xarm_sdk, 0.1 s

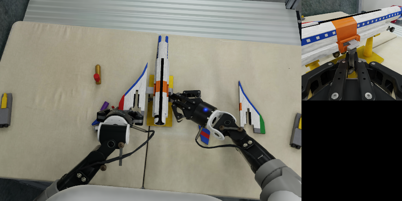R 502 -65 71, 54 79 -29, 82 -57 -1, 12. L 421 85 109, 60 1 -80, 2 100 3, 39. Camera 98 -28 962, 39 3 -92, 8 -100 0
right.set_servo_cartesian([502.2, -65.1, 71.5, -178.1, -73.1, 53.7])
right.set_gripper_position(109)
left.set_servo_cartesian([421.1, 85.3, 108.9, 178.2, 36.8, 177.9])
left.set_gripper_position(373)

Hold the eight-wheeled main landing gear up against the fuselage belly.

right.set_servo_cartesian([502.1, -65.3, 71.3, -178.0, -73.2, 53.6])
right.set_gripper_position(0)
left.set_servo_cartesian([421.2, 81.5, 109.1, 178.1, 36.8, 177.9])
left.set_gripper_position(0)
